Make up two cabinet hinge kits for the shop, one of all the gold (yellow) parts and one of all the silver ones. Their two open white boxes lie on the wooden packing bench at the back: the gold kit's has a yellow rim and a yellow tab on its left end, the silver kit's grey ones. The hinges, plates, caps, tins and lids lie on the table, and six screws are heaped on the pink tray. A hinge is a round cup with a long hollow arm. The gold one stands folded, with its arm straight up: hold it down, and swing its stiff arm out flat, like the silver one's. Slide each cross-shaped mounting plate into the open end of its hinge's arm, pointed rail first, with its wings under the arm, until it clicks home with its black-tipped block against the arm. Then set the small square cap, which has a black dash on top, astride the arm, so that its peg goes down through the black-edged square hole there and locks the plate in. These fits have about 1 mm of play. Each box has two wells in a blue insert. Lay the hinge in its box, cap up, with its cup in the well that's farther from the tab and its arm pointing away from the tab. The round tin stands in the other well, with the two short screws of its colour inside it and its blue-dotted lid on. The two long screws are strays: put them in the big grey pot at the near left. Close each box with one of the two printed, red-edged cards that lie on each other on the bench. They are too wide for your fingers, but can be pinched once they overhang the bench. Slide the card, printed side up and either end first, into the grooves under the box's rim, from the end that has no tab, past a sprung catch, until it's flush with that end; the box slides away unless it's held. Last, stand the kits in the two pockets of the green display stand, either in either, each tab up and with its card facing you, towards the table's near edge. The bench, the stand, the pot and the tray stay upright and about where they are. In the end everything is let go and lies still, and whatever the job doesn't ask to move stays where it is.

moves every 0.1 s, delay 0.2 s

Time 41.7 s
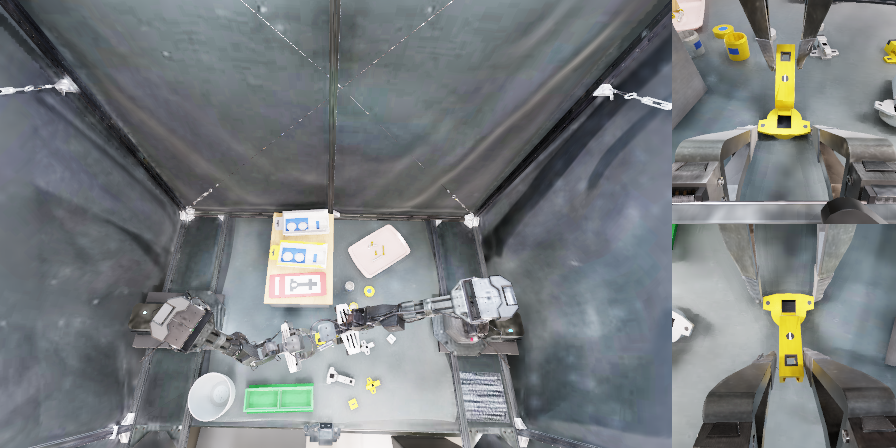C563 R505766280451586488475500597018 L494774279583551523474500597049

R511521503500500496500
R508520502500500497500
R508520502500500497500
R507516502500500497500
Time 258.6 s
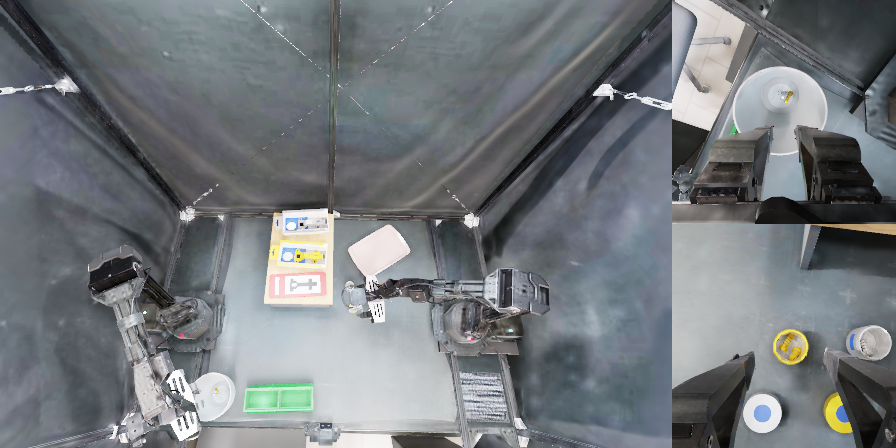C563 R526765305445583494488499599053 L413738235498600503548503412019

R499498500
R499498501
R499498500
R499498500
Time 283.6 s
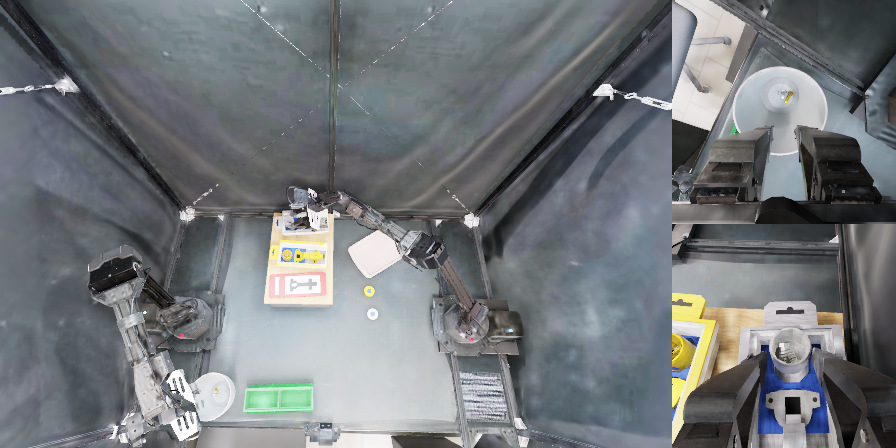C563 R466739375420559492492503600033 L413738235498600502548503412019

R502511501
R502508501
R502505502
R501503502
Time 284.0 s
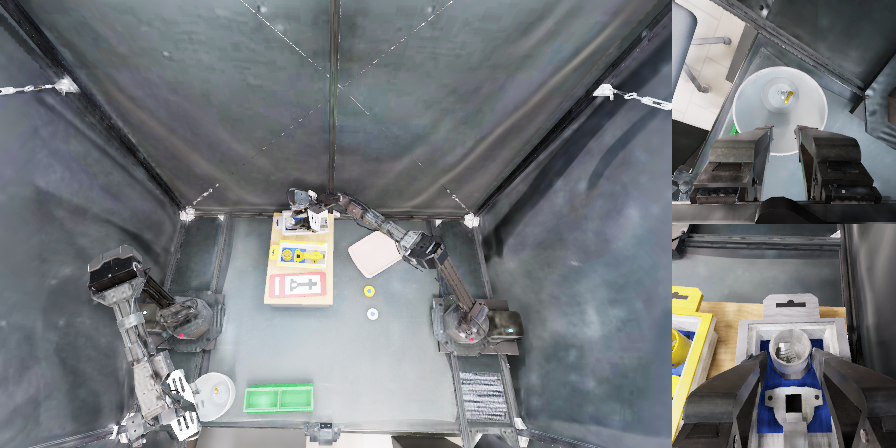C563 R466742375420560492492503600033 L413738235498600502548503412019

R501503502
R501503501
R501503501
R501503501
R500503500
R500503500
R500503500
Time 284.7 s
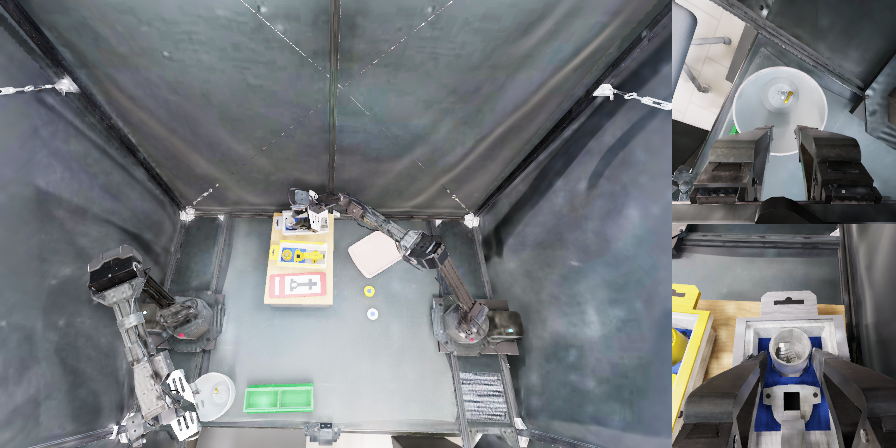C563 R467742375420560492492503600033 L413738235498600502548503412019

R500503499
R500503500
R500503500
R500503500
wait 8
R500504500499500499490
R500507500
R500507500499500499490
R499506500
R499506500
R500500500
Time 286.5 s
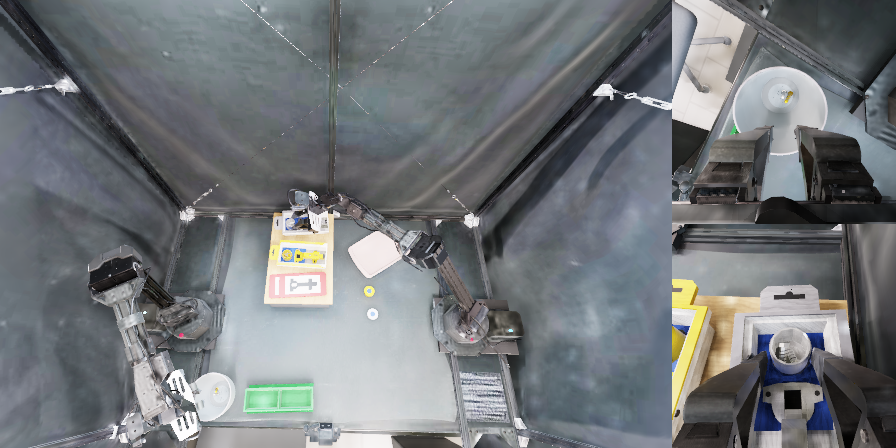C563 R467744375421560491492504600033 L413738235498600502548503412019

hold
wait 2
R500504500
R500507500
R500506500
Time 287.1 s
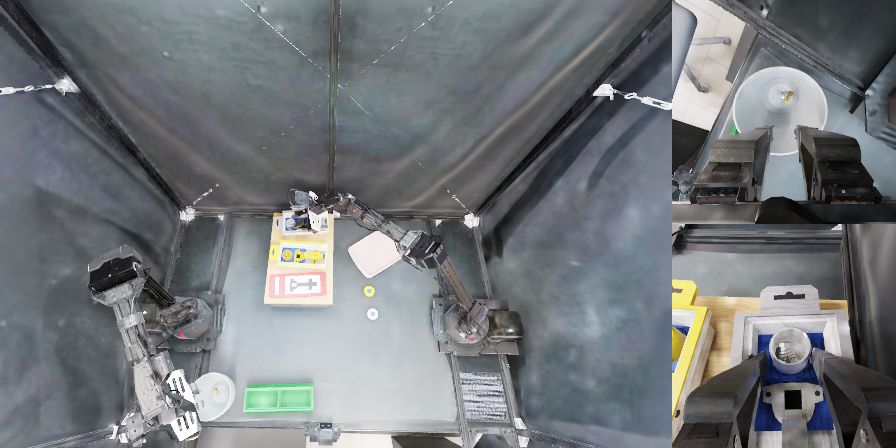C563 R467744375421560491492505600033 L413738235498600502548503412019

R500507500
R500506500
R500506500
R500506500
R500506500
R500506499
R500506500
R500503499
R500500500
R500499500
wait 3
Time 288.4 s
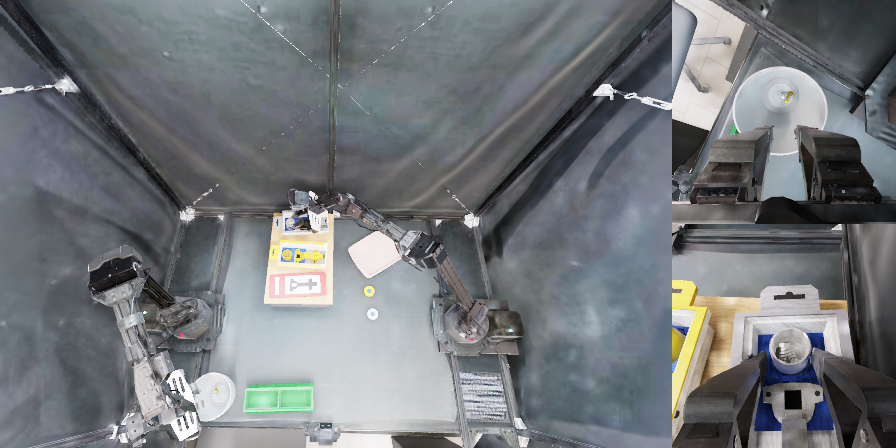C563 R467744375421560491492505600033 L413738235498600502548503412019

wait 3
R500503501
R500506500
R501505500
R501505500
R500505499
R501504500
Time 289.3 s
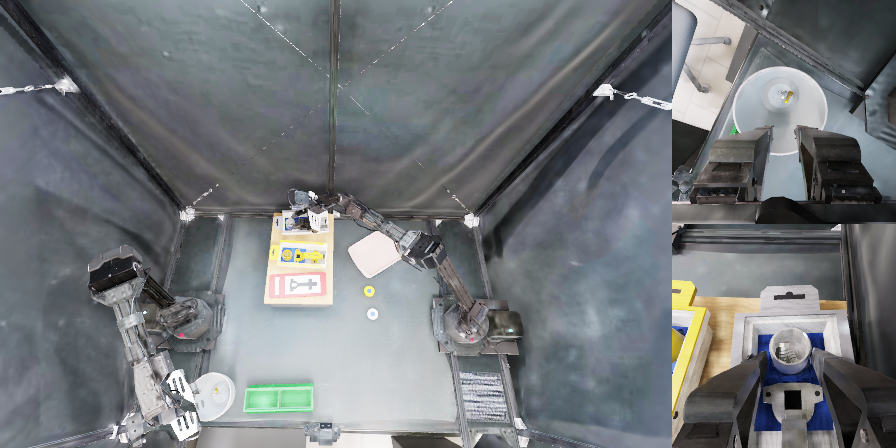C563 R466744375421560491492504600033 L413738235498600502548503412019

R501505499
R501505499
R501504499
R500500500
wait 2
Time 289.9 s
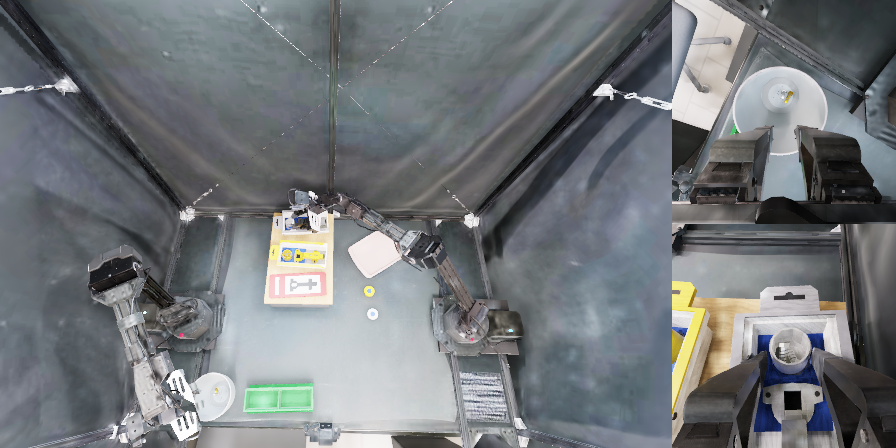C563 R466744375420560491492504600033 L413738235498600502548503412019

hold
R500504500
R500507499
R500507499
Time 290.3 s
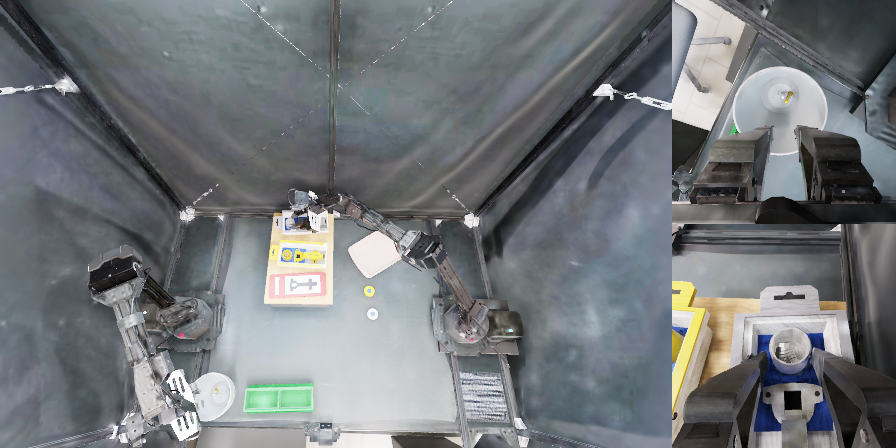C563 R466744375421560491492504600033 L413738235498600502548503412019

R500507499
R501506500
R500506499
R500500500
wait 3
R500504500
R500507501
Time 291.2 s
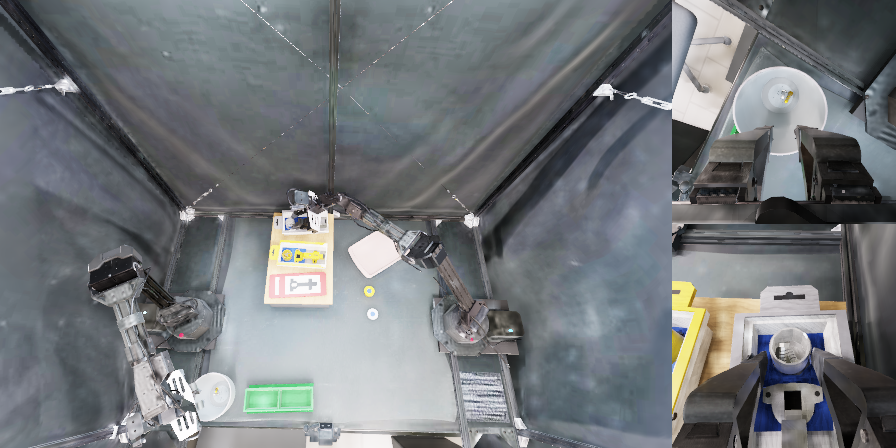C563 R466744375421560491492504600033 L413738235498600502548503412019

R500507500
R500506500
R500505500
R500506500
R500506500
R500506500
R500506500
R500506500
R500506500
R500506500
R500506499499500499514
R500506500499500499505
R500506500
R501507500
R501507500
R501507500
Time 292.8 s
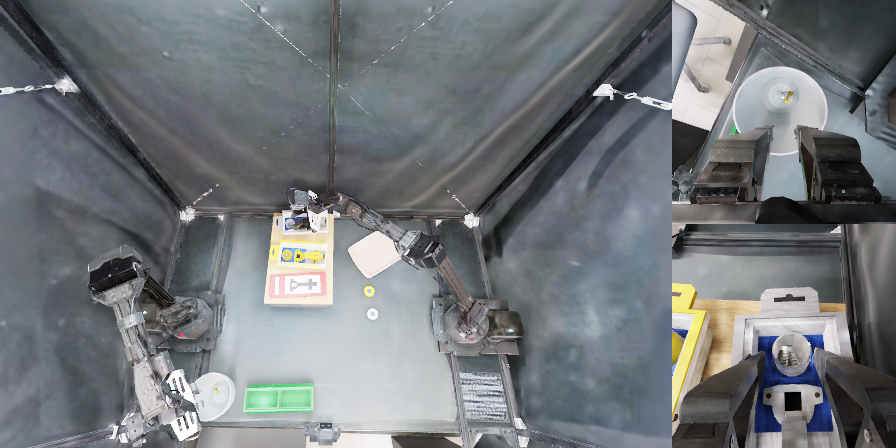C563 R466743375420560491492505600036 L413738235498600502548503412019

R501506500
R501507500
R501507500
R501507500
R501507500
R501507500
R501507500
R501507500
R501506500
R501507500
R501507500
R501506500
R501498500501500500500
R501492500502500501500
R501473500503500504500
R501454499505500506500
R502450498505501506500
R502448497505502507500
R512452489503505505500
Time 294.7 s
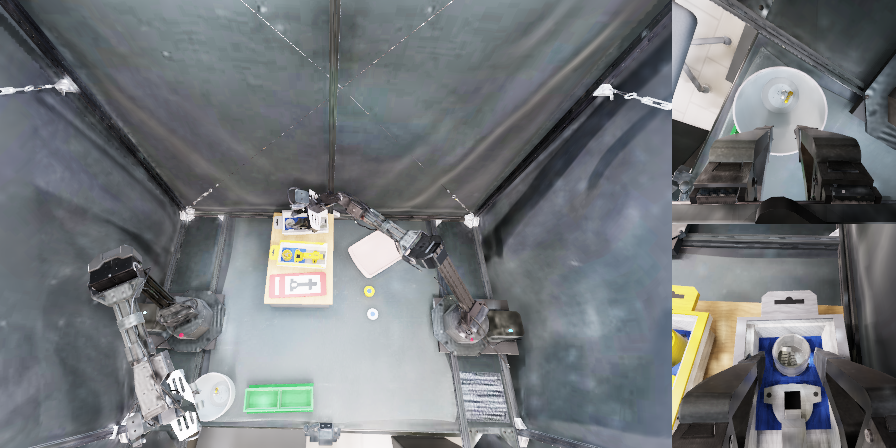C563 R466740376420559492492503600036 L413738235498600502548503412019

R521453482501507504500
R527460476500507503519
R529473470499506501519
R530483469498505499510
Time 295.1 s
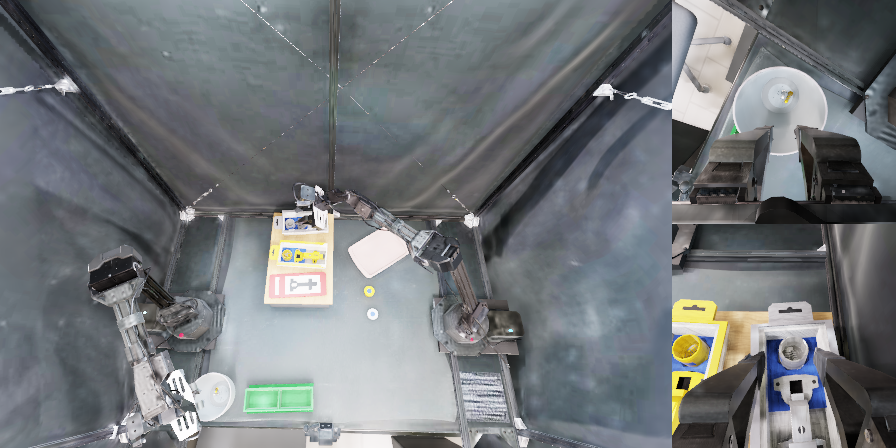C563 R472730373418558499499500600040 L413738235498600502548503412019

R530491469498505499500
R530496471498505499500
R529500472498505498500
R528502472498505498500
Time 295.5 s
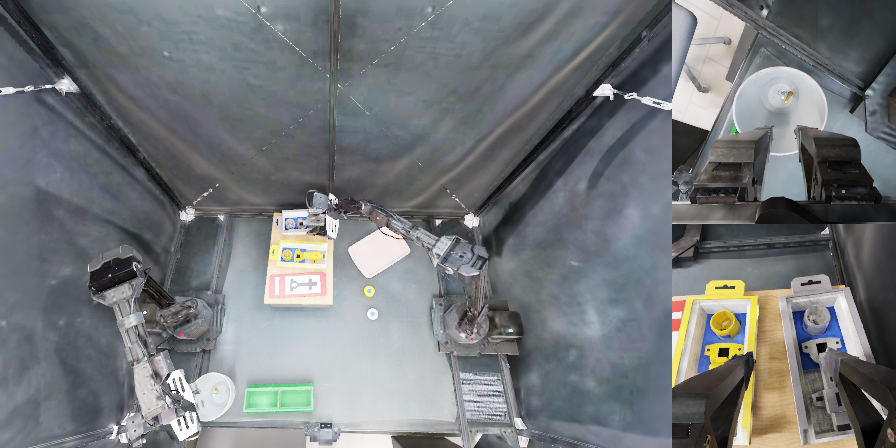C563 R484728364421561503506503600055 L413738235498600502548503412019

R529505472498505498500
R529507472499505499500
R528508474499505499500
R528510474499505498500
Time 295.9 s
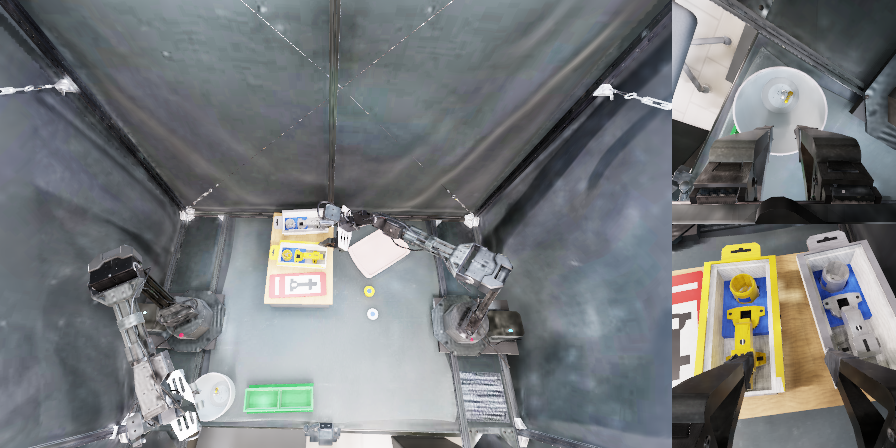C563 R495732356424564506512506599055 L413738235498600502548503412019

R527512474499504498500
R527514474500504498500
R528516474500504498500
R527517475499504498500
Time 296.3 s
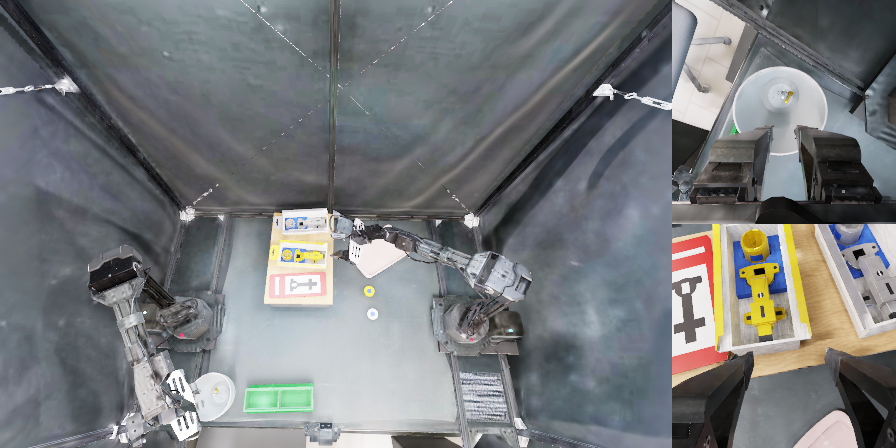C563 R505737348427567510518506598055 L413738235498600502548503412019

R527519476499503497500
R527520476500503497500
R526520476500503497500
R526522476500502497500
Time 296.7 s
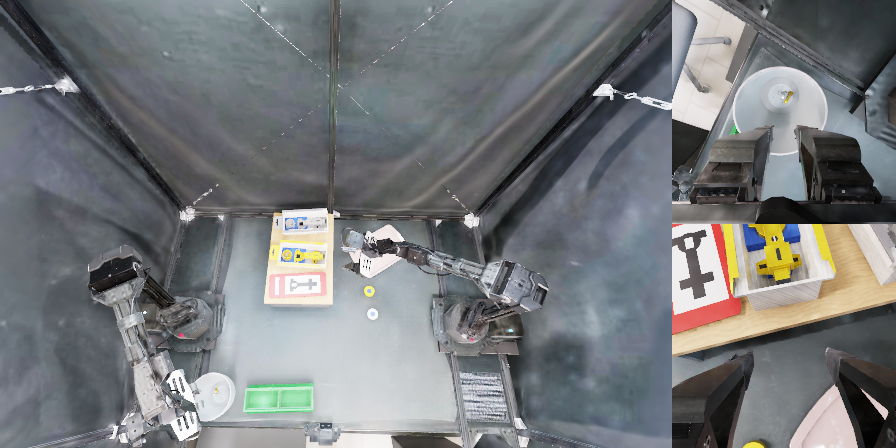C563 R515744340430570512523506597055 L413738235498600502548503412019

R527524477500502496500
R527525478500502496500
R526525478501501496500
R526527478501501495500
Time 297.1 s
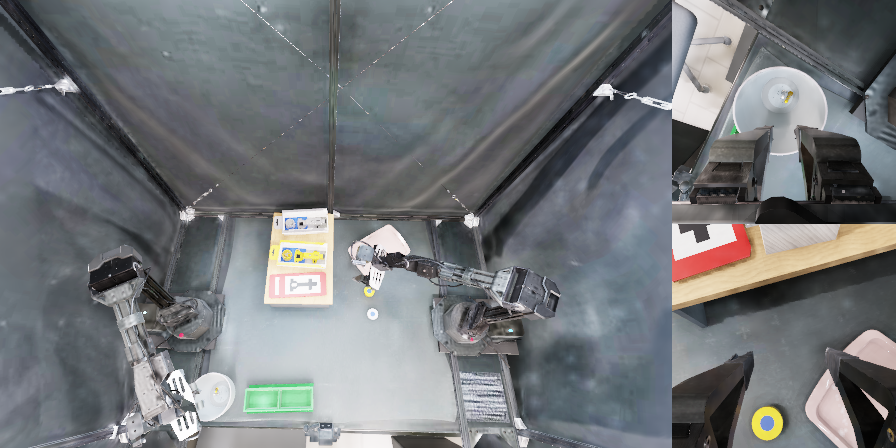C563 R525752332434573515526505596055 L413738235498600502548503412019

R523526480501500495500
R517519485500500496500
R513517488500500496500
R511518490500500496500
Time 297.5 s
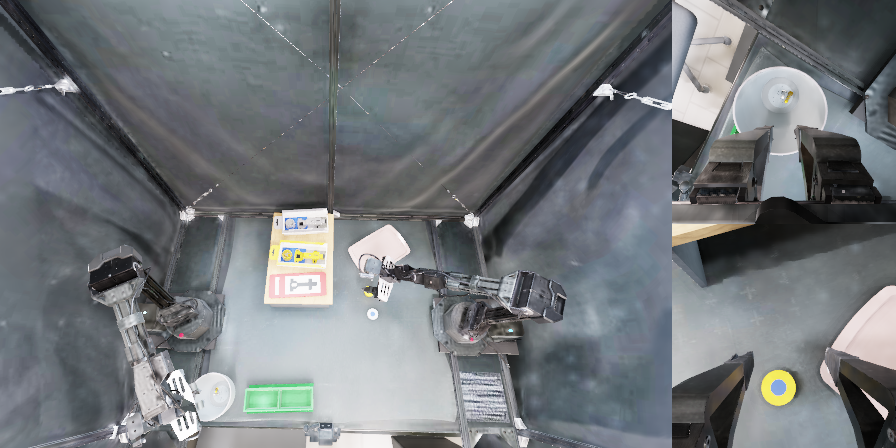C563 R533760326438576516528502596055 L413738235498600502548503412019

R510518490500499496500
R510518491500499496500
R509516493500500496500
R507514494499500496500
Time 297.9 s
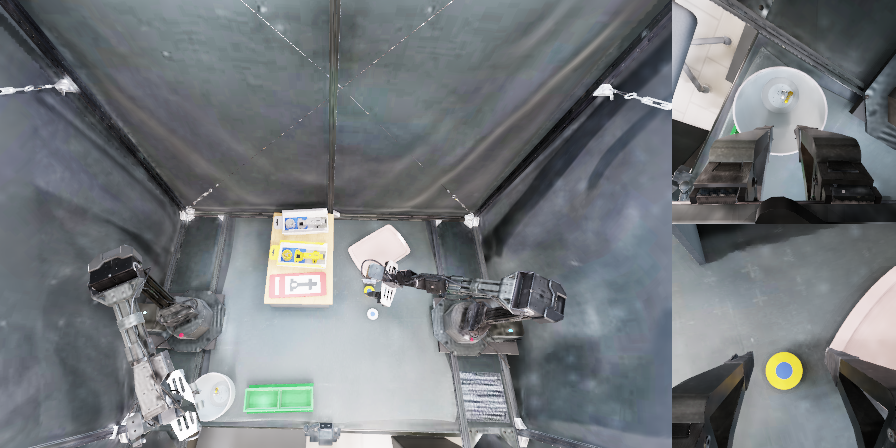C563 R537764323440578517528501596055 L413738235498600502548503412019

R506513494500499496500
R507513494500499497500
R507513493500499497500
R506512494499500497500
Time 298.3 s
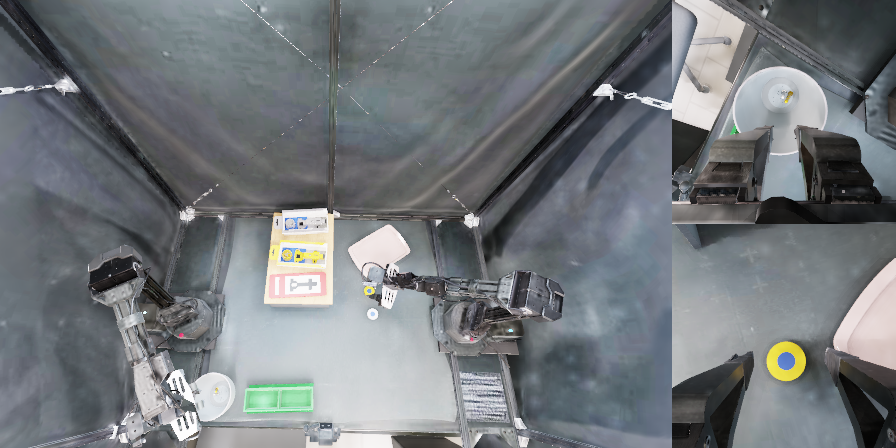C563 R539767322442580517528500596055 L413738235498600502548503412019

R505510495
R504507496
R503506496
R503506497
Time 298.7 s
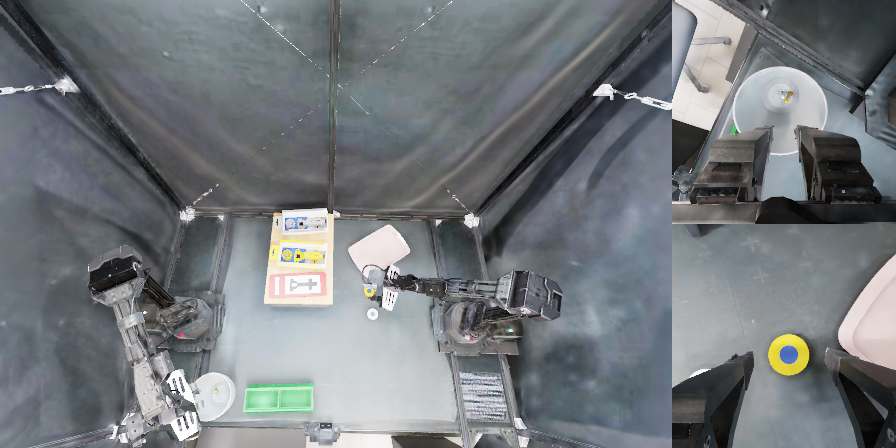C563 R540769321443581517528500596055 L413738235498600502548503412019

R502505498
R503506497
R502504497
R501503498
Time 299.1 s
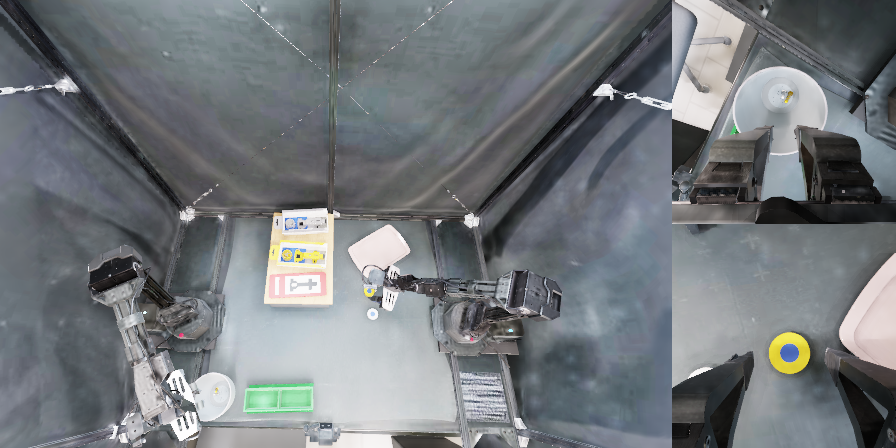C563 R540769321444581517528500596055 L413738235498600502548503412019

hold
hold
hold
hold
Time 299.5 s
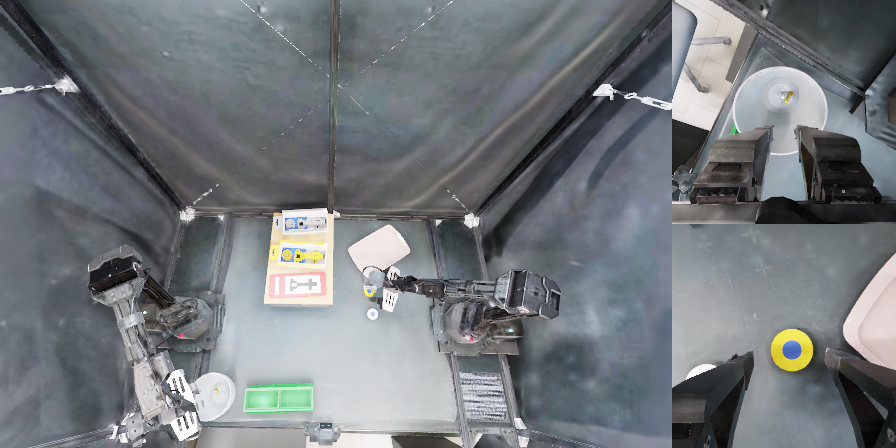C563 R540770320444582516527500596055 L413738235498600502548503412019

R500503501500500499500
R499507502499501498500
R498508503499501498500
R496506504499501498500
R495504505
R494504505500500499500
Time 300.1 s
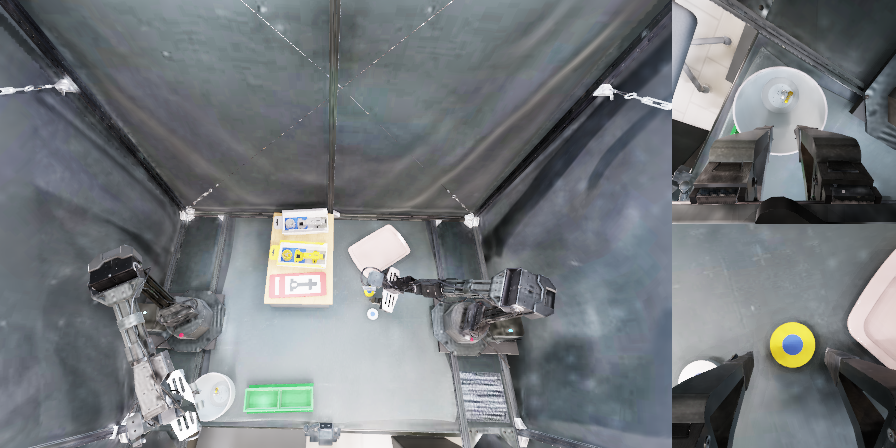C563 R541773320447584515528500596055 L413738235498600502548503412019

R494504505499500499500
R494502505
R495498505
R497498504
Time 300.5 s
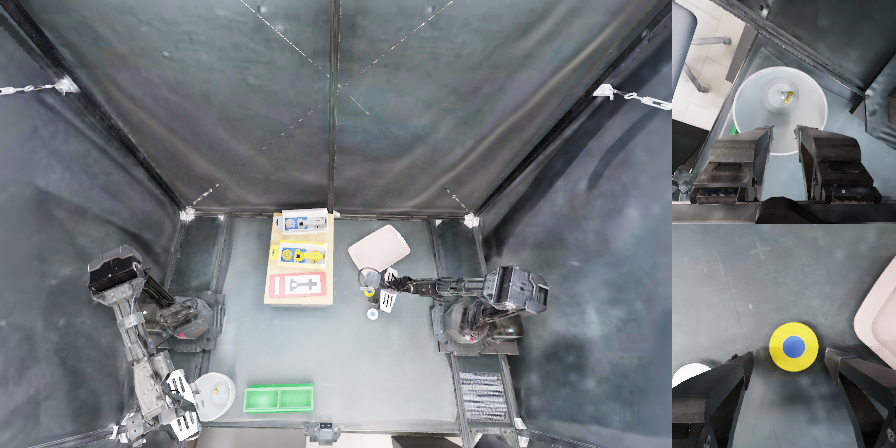C563 R541776320450585514527500596055 L413738235498600502548503412019

R498498504
R498498504
R498498504
R497498504
